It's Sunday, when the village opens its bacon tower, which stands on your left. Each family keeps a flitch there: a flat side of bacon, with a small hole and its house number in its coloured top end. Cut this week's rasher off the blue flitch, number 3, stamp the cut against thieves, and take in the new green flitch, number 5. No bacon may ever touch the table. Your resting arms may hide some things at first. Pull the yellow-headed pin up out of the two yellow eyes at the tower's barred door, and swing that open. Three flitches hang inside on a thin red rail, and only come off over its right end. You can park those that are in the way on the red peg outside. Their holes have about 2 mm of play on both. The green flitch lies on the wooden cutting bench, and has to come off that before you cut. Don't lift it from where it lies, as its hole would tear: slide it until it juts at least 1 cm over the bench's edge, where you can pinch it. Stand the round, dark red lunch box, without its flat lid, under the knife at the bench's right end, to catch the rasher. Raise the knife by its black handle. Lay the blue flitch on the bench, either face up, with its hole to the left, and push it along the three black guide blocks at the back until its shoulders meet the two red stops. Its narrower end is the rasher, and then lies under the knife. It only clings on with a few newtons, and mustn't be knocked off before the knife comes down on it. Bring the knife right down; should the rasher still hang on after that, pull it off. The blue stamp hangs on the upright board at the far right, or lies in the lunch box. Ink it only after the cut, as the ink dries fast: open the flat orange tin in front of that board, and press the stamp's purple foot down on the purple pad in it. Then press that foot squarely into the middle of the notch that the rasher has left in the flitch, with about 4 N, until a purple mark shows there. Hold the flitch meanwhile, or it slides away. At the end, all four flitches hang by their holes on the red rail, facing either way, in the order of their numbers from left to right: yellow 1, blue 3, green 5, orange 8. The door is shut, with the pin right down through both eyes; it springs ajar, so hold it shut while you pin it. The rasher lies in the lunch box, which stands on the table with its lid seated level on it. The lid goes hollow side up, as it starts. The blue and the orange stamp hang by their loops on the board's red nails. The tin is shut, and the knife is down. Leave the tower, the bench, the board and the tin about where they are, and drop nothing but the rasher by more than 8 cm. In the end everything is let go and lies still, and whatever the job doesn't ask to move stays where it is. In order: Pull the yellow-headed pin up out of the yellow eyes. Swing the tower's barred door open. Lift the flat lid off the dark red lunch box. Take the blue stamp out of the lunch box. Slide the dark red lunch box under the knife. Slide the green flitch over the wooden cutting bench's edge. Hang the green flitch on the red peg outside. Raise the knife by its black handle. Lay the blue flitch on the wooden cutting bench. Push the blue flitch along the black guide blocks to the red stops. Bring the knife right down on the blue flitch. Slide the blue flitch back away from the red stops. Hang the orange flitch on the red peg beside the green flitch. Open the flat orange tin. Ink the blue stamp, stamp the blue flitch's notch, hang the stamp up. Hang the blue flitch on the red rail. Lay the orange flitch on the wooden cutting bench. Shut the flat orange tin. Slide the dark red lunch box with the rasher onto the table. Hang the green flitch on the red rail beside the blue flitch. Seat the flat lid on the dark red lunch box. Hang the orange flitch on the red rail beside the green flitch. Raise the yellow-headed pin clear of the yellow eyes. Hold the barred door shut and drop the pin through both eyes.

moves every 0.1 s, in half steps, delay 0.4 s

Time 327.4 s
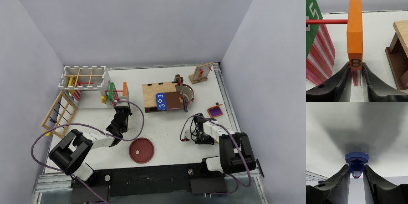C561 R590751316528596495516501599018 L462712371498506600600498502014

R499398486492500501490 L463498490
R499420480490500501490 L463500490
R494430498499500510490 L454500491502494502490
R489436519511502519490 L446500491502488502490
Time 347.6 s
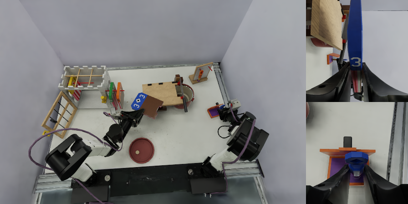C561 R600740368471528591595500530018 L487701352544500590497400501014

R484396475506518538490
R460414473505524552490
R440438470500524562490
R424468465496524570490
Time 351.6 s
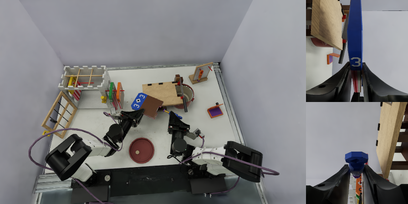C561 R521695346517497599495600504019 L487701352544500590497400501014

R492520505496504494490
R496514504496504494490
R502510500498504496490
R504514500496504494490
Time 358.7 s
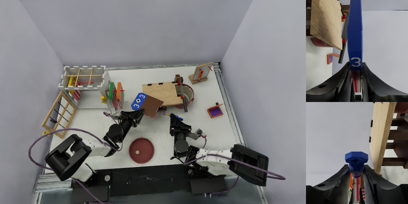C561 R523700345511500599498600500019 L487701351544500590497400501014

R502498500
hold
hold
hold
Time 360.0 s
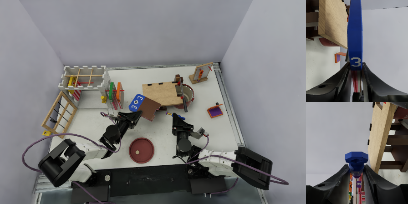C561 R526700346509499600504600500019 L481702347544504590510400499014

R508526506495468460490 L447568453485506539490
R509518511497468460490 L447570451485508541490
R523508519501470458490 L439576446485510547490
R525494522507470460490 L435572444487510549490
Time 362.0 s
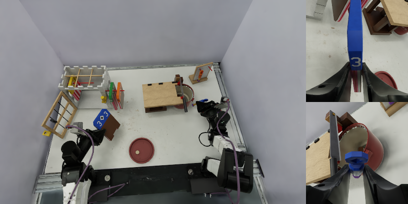C561 R563715372480513597578562508019 L435709327532519593584449482014

R540502561507478458490 L467484518508502529490
R538506561505476458490 L466480526512502531490
R540504565505478458490 L468476528514502531490
R542508569505478458490 L466470536518502535490
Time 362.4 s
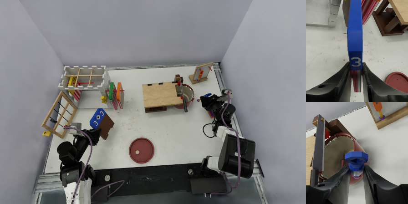C561 R571717381477515596587547513019 L429708328527518595591463481014

R542512569503478460490 L461466540520500537490
R543516573503476460490 L459466545520500537490
R545516577502478462490 L457466551518498535490
R543514577502480464490 L454462557520496535490
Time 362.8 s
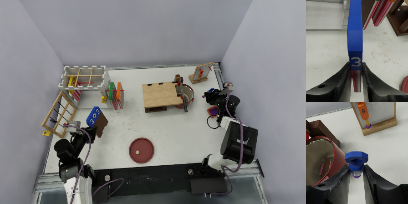C561 R579720389474520595593532519019 L423709331522519596595476482014

R539512577502482468490 L452458561522494533490
R531504580506486474490 L460464564521492523490
R527498586507488480490 L468470566519492515490
R516494569507492486490 L479470553515494509490
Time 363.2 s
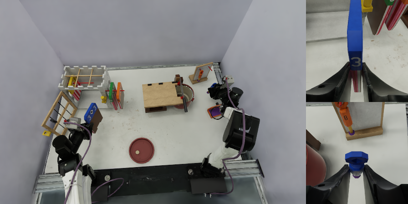C561 R588725400472526592596516524019 L418709337520518596598491481014

R500494564507492490490 L491470552518496505490
R488496561505494492490 L501468552520498503490
R478494561506492494490 L508464559524500502490
R468494556506490494490 L510474561522500499490
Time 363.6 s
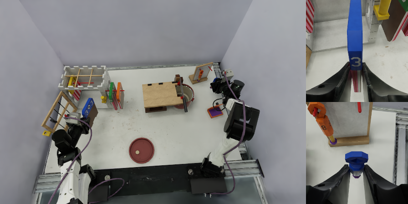C561 R594728412472528592596507527019 L412710345515517597599498485014

R472492536504490496490 L508476559522498497490
R480488525506492496490 L508472559522498497490
R489484517506494496490 L508472559524498496490
R489484515506494496490 L510470559522498495490
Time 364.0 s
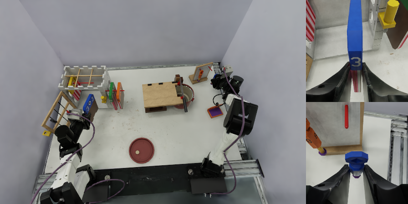C561 R594729419472528592596506528019 L413711352516513598599500484014

R489484515506494496490 L510468563524498496490
R489484515506494496490 L510466563524498496490
R489484515506494496490 L508472563522498493490
R489490511504494496490 L508482561516498493490
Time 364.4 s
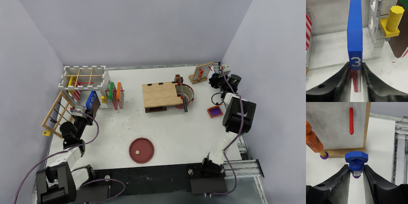C561 R593730420471528591596506528019 L415714359517509598599500483014

R492496505502494498490 L510490561510498493490
R494500502 L512496563504498494490
R496500498 L514494565502498494490
L514494565500496494490
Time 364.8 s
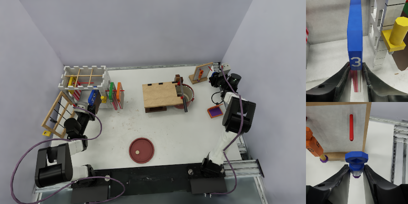C561 R592728422471527592596504529019 L416714367517503598599500483014

L509494547500496494490
L497496540500486496490
L486500533498478496490
L482500535498474494490
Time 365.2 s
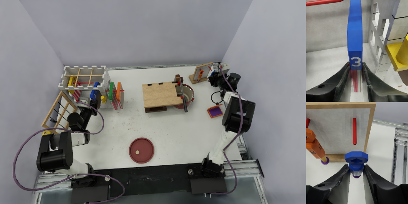C561 R592728422469526591595503531019 L417714376518501598598500482014

L482500531496476494490
L490502523496484496490
L497504518496488496490
L503502516496492496490
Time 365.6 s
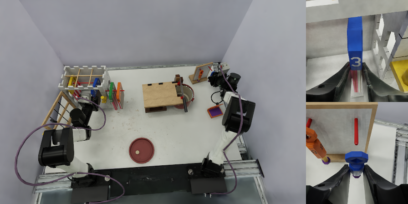C561 R591728422469526591595503532019 L417713381512499599599500488014

L505500516498494496490
L509498517498496496490
L511500515
L509504513
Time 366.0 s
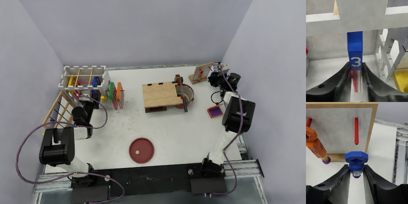C561 R591728422469527591595503532019 L417712383508499600600500492014

L509506511496498496490
L507508510496498496490
L507508510496498496490
L507508510496500496490
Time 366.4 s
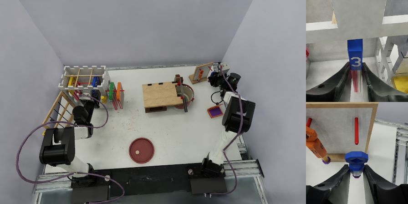C561 R591728422469527591595503532019 L417711384507498600600500493014

L505508508
L502508504
L502506500
hold
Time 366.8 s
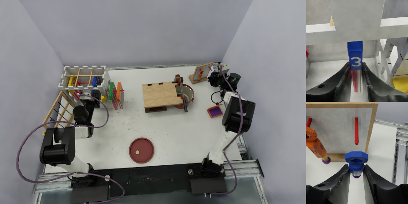C561 R591728422469527591595503532019 L418711385507498600600500493014

hold
hold
hold
hold
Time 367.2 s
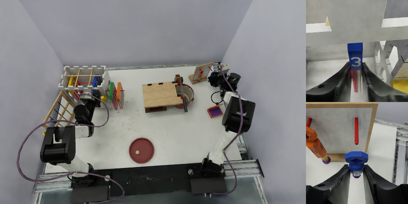C561 R591728422469527591595503532019 L418712385507500600600498493014

R500500502 L498498500
L494498500
R500498506 L490498499500498500490
R499498510 L488498499
R497496514 L490500499500498500490
R495494520 L490500499
R495500516 L490498499
R493508512 L490498499
R492518505 L484498499500494500490
R492520505 L480498499500492500490
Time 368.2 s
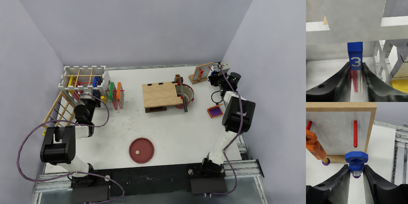C561 R592726423469526591595503532019 L418712385507500600600498493014

R494520506 L472498500500490500490
R494518506 L466498500500490500490
R498512502 L462498502502494500490
L460498501
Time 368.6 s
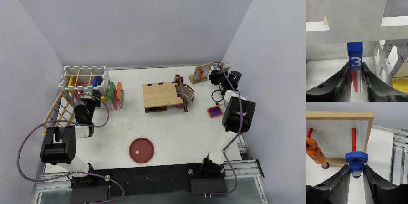C561 R592725424469525592595502532019 L418712385506500600600498494014

R502494502 L456498501
R502494502 L454496499
R502494500 L450496499
L448498499
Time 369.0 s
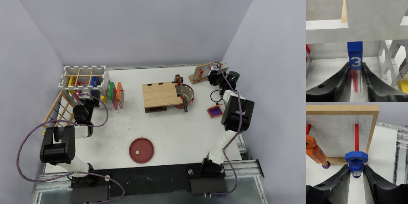C561 R591728425469527591595503532019 L414712385502500600600498498014

L452498499
L456498499500508500490
L470496498500508500490
L474498498500506500490
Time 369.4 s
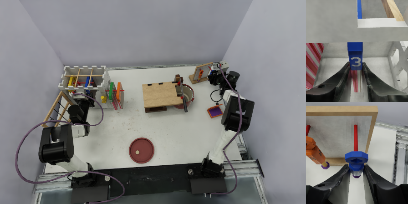C561 R591728425469527591595503532019 L405712385500500600600498500014

L480500499500506500490
L478504499498506500490
L478502499
L480500499
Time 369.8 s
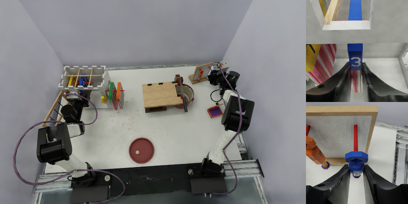C561 R591728425469527591595503531019 L399712385500499600600498500014

L484502499500502500490
L482502499
L478500499500498500490
L478498497
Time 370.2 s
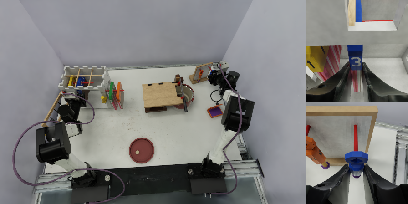C561 R591728425469527591595503531019 L396712385501500600600498499014

L484498497
L490500497
L494500498
L494500498
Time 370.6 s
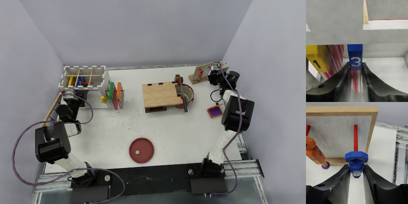C561 R591728425469527591595503531019 L394712386500500600600498500014

L494500498
L496500500
hold
hold
hold
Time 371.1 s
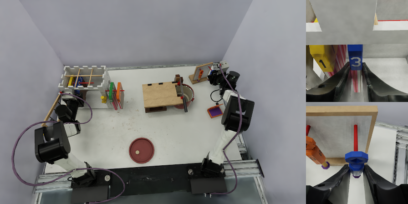C561 R591728425469527591595503531019 L393712385500500600600498500014

hold
hold
hold
hold
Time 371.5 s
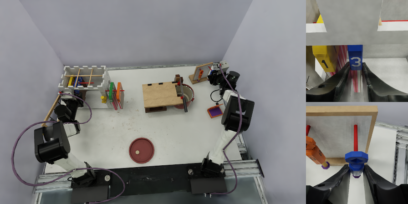C561 R591728425469527591595503531019 L392712385500500600600498500014

R498500502
hold
R497500508
R497500512
R497500512
R497500512
R497500512
R497500512
R497502510
R497508508
R498514504
R496514502
R496512500
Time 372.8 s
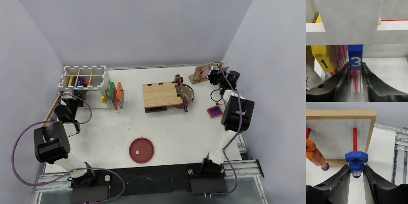C561 R591726426469526592595502532019 L392712385500500600600498499014

R496510498
R496504498
hold
hold
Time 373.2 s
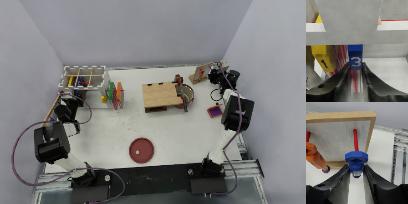C561 R591727426469526591595503531019 L392712385500500600600498499014

hold
R500500500 L500498498500500500514
R500502502
R500502506 L500498498500500500514
R499502510
R497502516 L503500486500502500500
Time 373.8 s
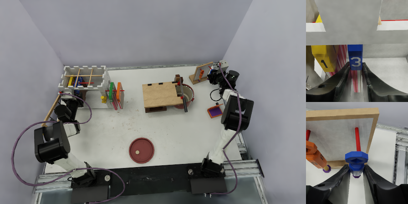C561 R590728426469526591595503531019 L392712385500500600600498499014

R497502518 L506498476502504502500
R497502518 L509498446
R497502516 L517502419500508500500
R499502512 L521500423498508500500
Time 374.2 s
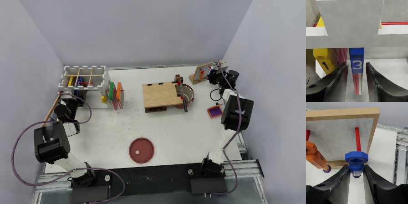C561 R590728427469527591595503531019 L392711386500499600600498500028

R501502510 L521502423496502500500
R501502508 L523516421490498495500
R501500508 L524536411484494493500
R502500506 L534540412480490493500
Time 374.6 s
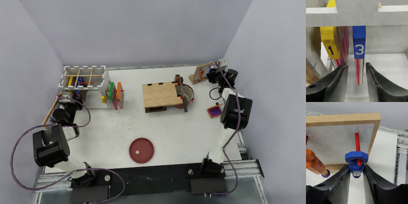C561 R590728429469527591595503532019 L391711377500499600600498500028

R502500506 L546542415479488491500
R504500504 L547546429477488490500
R504500504 L556542437480484493500
R504500504 L562544444480480495500
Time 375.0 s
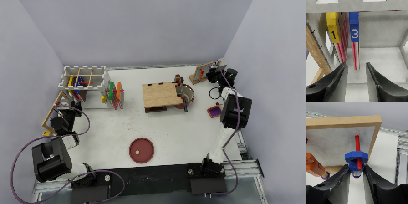C561 R589728430468527591595503532019 L394708366499497600600499501028

L547554453478482495500
L543542461484482495500
L540538469488482495500
L548542471488486497500
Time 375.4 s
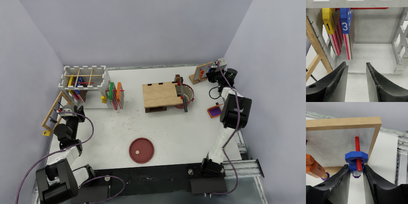C561 R589728430468527591595503532019 L404705358495497600600498505028

L560534474492490495500
L553526479494486496500
L547532483494486496500
L551530489494488496506
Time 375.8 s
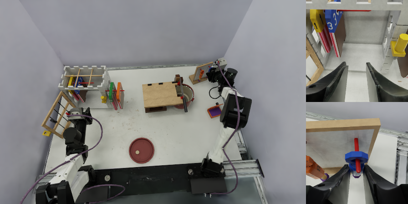C561 R589728431469526591595503532019 L415702354494494600600497506028

L550524495498488494506
L558516498502492494500
L566516506502496494507
L563512512502496494507
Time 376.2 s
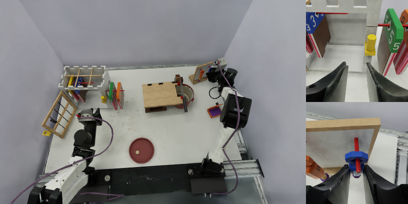C561 R589728431469527591595503532019 L427700353494492599600495506029

L567510518502498496505
L547502513
L545510519500502500500
L546520525496506504500
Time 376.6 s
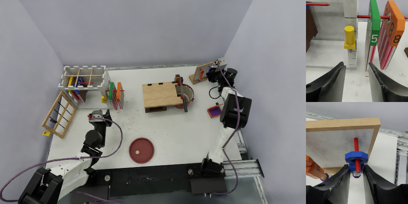C561 R589728431469527591595503532019 L439705354495495600600494504040

L562534530492510507500
L551534519492510507500
L535528524494508506500
L520516531496504504500
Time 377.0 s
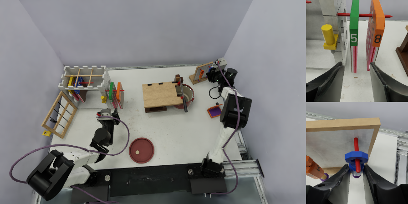C561 R589728431469527591595503532019 L447706357497494600600493503040

L520514537498504504500
L514516535496504504500
L506516528496504504500
L502512524496504504500
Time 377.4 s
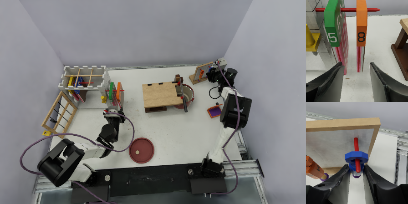C561 R589728431469527591595503532019 L453710362500498600600495500040

L505512520496504504500
L505516512496504506500
L503520512494502506500
L501520512494500506500
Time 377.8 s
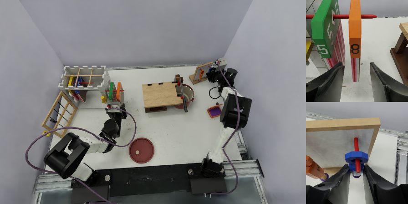C561 R589728431469527591595503532019 L454710367500497600600495500040

L499516516496500504500
L499518512494500504500
L500520506494500506500
L502518500494502506500
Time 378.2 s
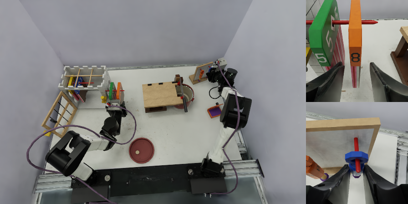C561 R589728431469527591595503532019 L454710370500497600600495500040

L504518498494502506500
L504520498494502506500
L504520498494502506500
L504520498494502506500
